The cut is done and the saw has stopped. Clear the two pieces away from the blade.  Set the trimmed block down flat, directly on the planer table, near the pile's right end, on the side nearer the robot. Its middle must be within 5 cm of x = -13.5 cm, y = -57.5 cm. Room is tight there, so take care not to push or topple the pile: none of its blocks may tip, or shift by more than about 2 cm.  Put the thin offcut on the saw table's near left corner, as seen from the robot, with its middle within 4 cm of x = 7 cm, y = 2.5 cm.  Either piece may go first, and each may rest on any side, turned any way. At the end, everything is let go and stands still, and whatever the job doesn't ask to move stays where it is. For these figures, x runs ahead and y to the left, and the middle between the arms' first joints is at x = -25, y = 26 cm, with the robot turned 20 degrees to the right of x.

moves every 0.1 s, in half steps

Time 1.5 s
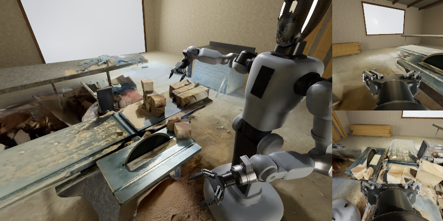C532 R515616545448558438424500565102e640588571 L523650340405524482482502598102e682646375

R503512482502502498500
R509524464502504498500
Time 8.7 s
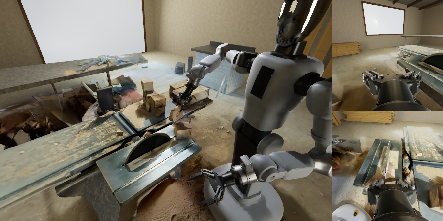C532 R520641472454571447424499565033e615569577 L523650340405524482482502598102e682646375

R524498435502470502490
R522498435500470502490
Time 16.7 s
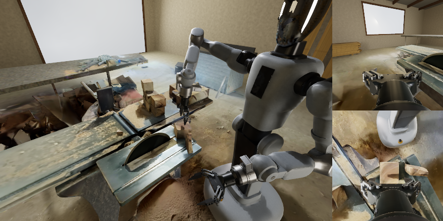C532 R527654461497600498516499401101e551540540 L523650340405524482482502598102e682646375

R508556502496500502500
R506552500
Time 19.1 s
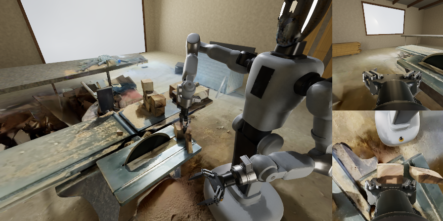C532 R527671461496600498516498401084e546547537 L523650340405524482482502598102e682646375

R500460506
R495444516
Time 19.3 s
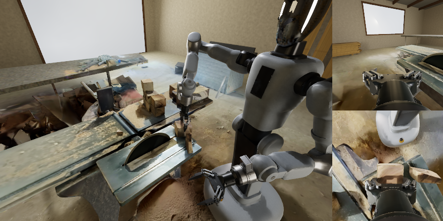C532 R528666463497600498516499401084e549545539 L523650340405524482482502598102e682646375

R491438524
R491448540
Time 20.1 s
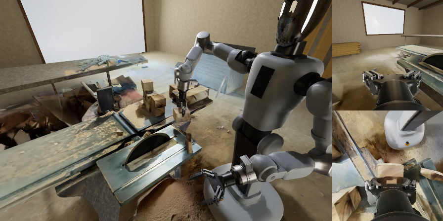C532 R526653485498600499520499402084e569548560 L523650340405524482482502598102e682646375

R488478560500498502490
R488478560
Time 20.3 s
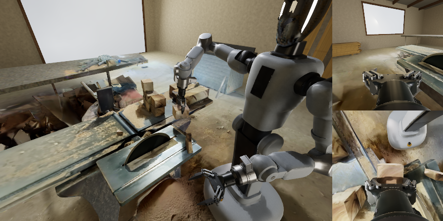C532 R526651490498600499521499402084e573550563 L523650340405524482482502598102e682646375

R488478562500498500490
R488478562
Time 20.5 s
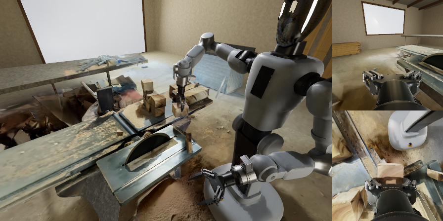C532 R525650496499600498523498403084e577545564 L523650340405524482482502598102e682646375

R486474576502498500490e519278419
R483468597506498502490e527290405
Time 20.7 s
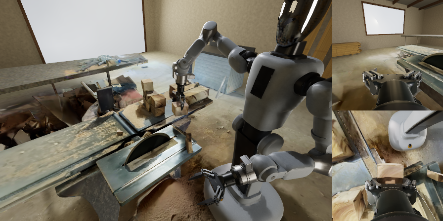C532 R525648500500600496525496403084e578527557 L523650340405524482482502598102e682646375

R483466609508500502490e529340411
R483470595508500500490
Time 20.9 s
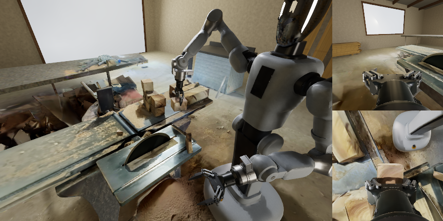C532 R523645511500600499526499403084e581512549 L523650340405524482482502598102e682646375

R486478574
R482478569502500502490
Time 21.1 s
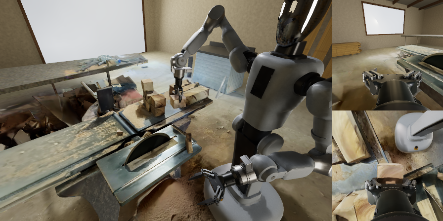C532 R522644518500600499527499404084e582507545 L523650340405524482482502598102e682646375

R482480569502498500490e505460460
R480480569e499466460
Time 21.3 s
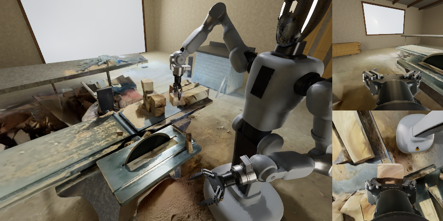C532 R521642524501600499528499404084e583504542 L523650340405524482482502598102e682646375

R476482573504498500490
R476486569
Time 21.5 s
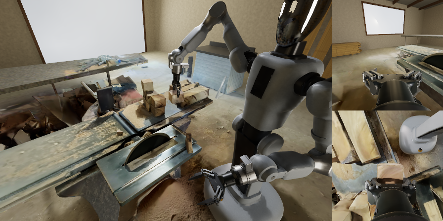C532 R519640531501600501529500404084e583502540 L523650340405524482482502598102e682646375

R474486565502498502490e492494486
R470486565e485492480
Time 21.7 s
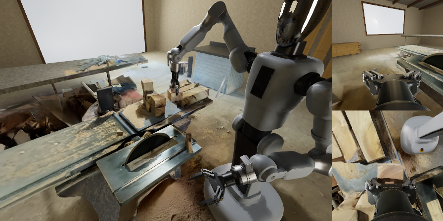C532 R518640536501600500530500405084e582502539 L523650340405524482482502598102e682646375

R470488567504498500490
R466490567
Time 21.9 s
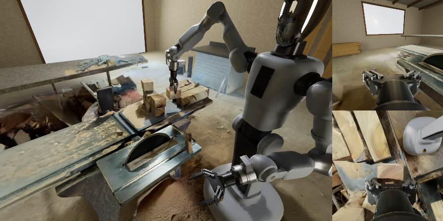C532 R514638544502600502532501405084e580502538 L523650340405524482482502598102e682646375

R464492563500500500490e467504477
R462494563e457500463
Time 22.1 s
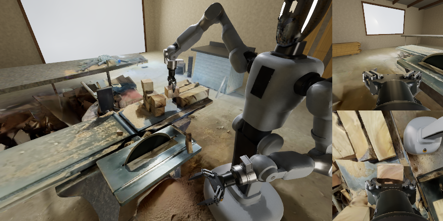C532 R511638549502600500532500405084e577503537 L523650340405524482482502598102e682646375

R462492569
R458496565
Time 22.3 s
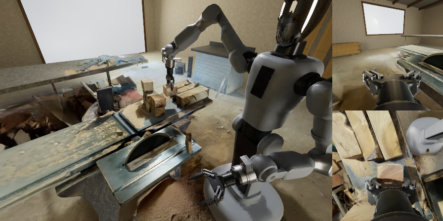C532 R508638556502600502532501405084e573505535 L523650340405524482482502598102e682646375

R454498560e451520476
R454498558e443522464
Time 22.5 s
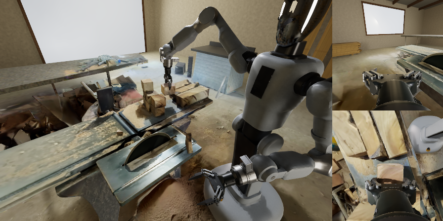C532 R503638561502600500532500405084e569507533 L523650340405524482482502598102e682646375

R456496565
R456504563
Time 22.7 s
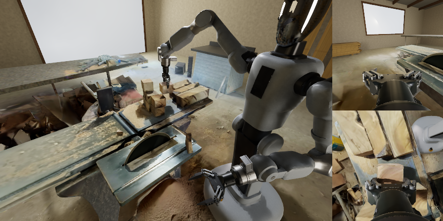C532 R500638567502600501532501405084e564510531 L523650340405524482482502598102e682646375

R454512558e452546492
R456524551e446552488
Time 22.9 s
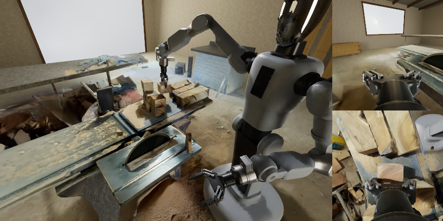C532 R495640572502600501531500405084e559515531 L523650340405524482482502598102e682646375

R460530555
R467542545
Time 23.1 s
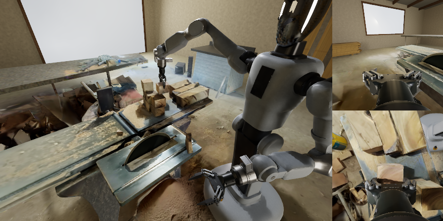C532 R493642576502600501531501405084e556520531 L523650340405524482482502598102e682646375

R471550537
R477556525e466560501
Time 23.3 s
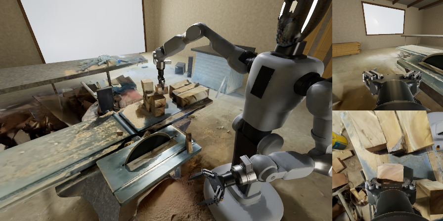C532 R490648580502600502531501405084e553526533 L523650340405524482482502598102e682646375

R481560519e468558497
R490558512
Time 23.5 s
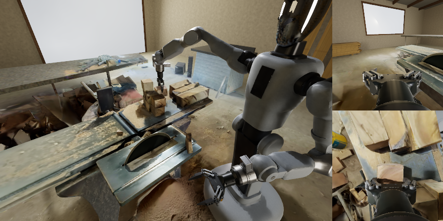C532 R488656582502600502531501405084e549533533 L523650340405524482482502598102e682646375

R494550508
R494540504
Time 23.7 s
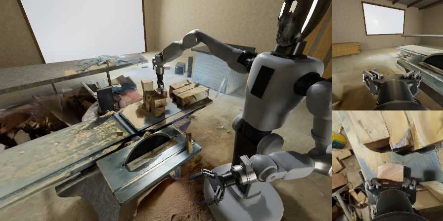C532 R488660582502600502531501405084e548536533 L523650340405524482482502598102e682646375

R494522502
R494518500
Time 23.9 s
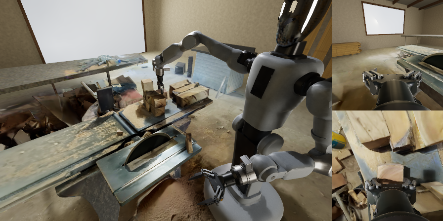C532 R488663582502600502531501405084e547539533 L523650340405524482482502598102e682646375

R494518502
R496520502e490516490
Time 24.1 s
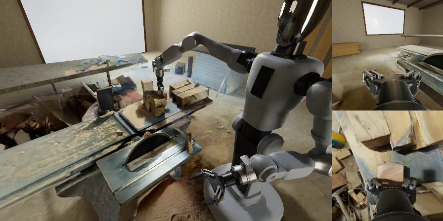C532 R488665582502600501531501405084e546540533 L523650340405524482482502598102e682646375

R496516502e490514488
R498510502
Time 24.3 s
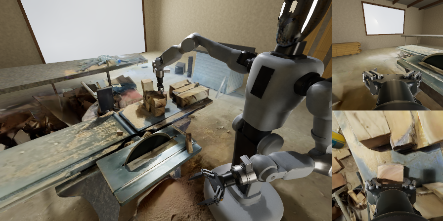C532 R488667582502600502531501405084e545542532 L523650340405524482482502598102e682646375

R496508502
R494510502
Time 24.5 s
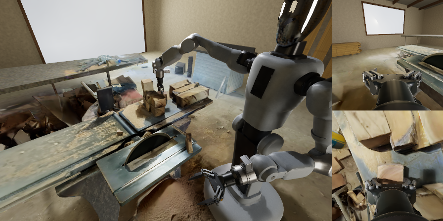C532 R488667582502600502531501405084e545542532 L523650340405524482482502598102e682646375

R494510500
R496510500
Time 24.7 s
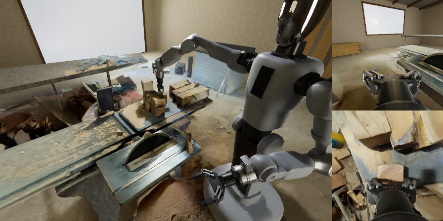C532 R488669583502600502531501405084e545543532 L523650340405524482482502598102e682646375

R496506500
R498504500
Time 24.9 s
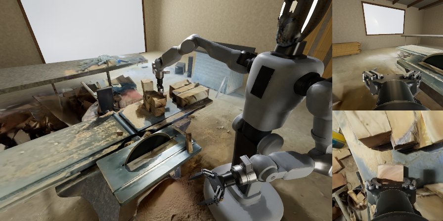C532 R487669583502600502531502405084e545544532 L523650340405524482482502598102e682646375

R498502498
hold
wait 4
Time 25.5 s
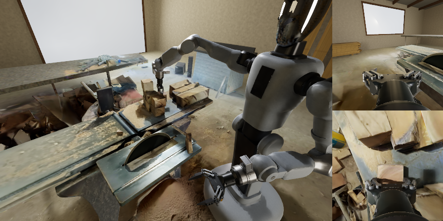C532 R487669583502600502531502405084e545544532 L523650340405524482482502598102e682646375

R500502498500500500519
R500502498500500500519
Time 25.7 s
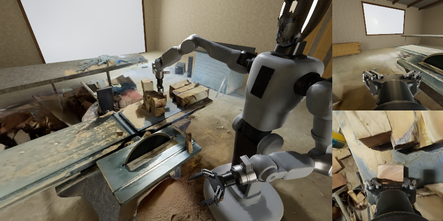C532 R487669583502600502531502405090e545544532 L523650340405524482482502598102e682646375

R500502498500500500517
R500502500500500500506
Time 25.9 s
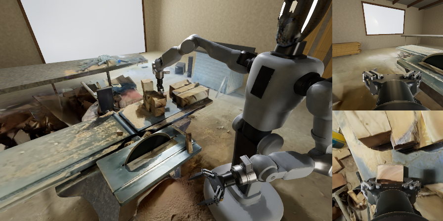C532 R487669583502600502531502405101e545544532 L523650340405524482482502598102e682646375

R500502500
hold
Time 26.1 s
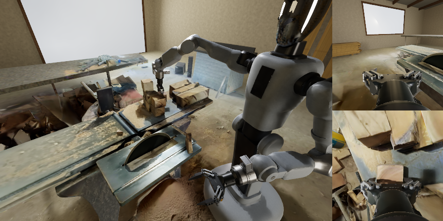C532 R487669582502600502531502405101e545544532 L523650340405524482482502598102e682646375

hold
R498470500
R498442500
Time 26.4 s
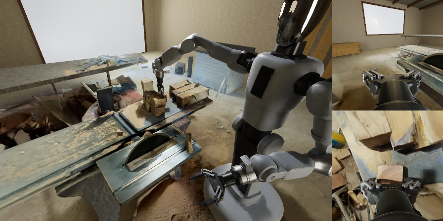C532 R488668583502600502531501405101e545543532 L523650340405524482482502598102e682646375

R496418498
R498412498
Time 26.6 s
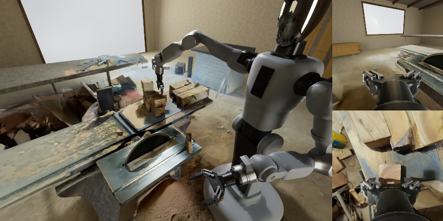C532 R487657582502600502532502405101e547536531 L523650340405524482482502598102e682646375

R498414498
R500418500
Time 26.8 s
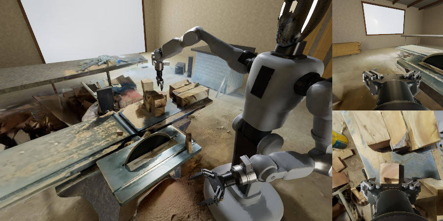C532 R487649582502600502532502405101e548531530 L523650340405524482482502598102e682646375

R500452500
R500484502
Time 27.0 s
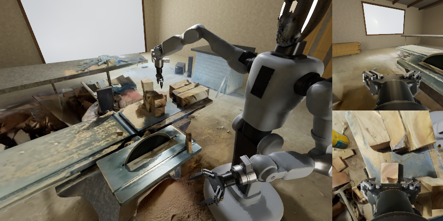C532 R486645582501600502532502405101e549529529 L523650340405524482482502598102e682646375

hold
hold
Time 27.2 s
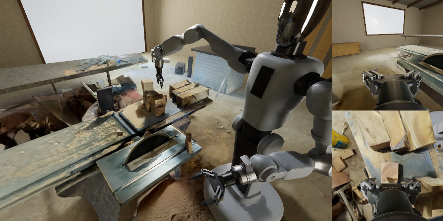C532 R487645582501600502532502405101e549529529 L523650340405524482482502598102e682646375

hold
hold
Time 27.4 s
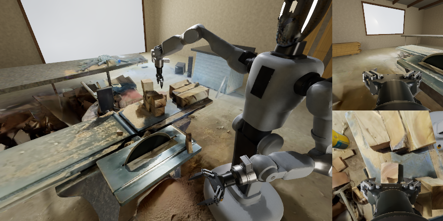C532 R487645582501600502532502405101e549529529 L523650340405524482482502598102e682646375

hold
hold
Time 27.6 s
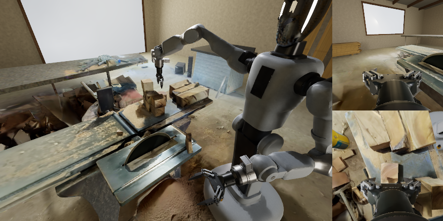C532 R487645582502600502532502405101e549529529 L523650340405524482482502598102e682646375

hold
hold
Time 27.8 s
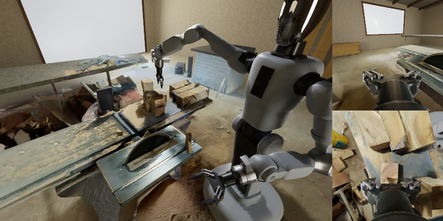C532 R487645582502600502532502405101e549529529 L523650340405524482482502598102e682646375

hold
hold
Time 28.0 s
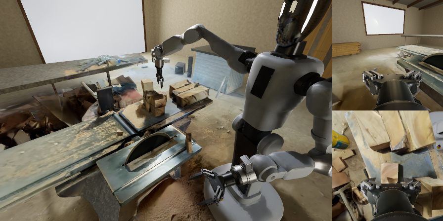C532 R487645582502600502532502405101e549529529 L523650340405524482482502598102e682646375

hold
hold
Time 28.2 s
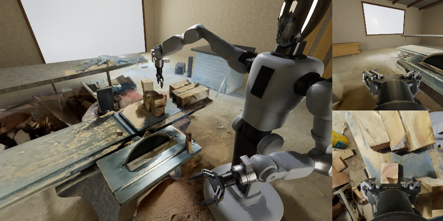C532 R487645582502600502532502405101e549529530 L523650340405524482482502598102e682646375

done
